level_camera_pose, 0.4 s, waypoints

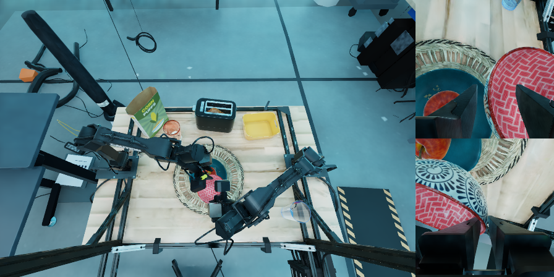R 11 733 58, -59 78 20, 2 26 -96, 8. L 6 709 170, 66 72 -20, 1 -27 -96, 32. Camera 933, -1 91 42, 100 1 0
R503683265441578520502526404008 L502677293566572480501473404032

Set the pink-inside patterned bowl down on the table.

R503683265441578520502526404000 L503683292566572480502472404033
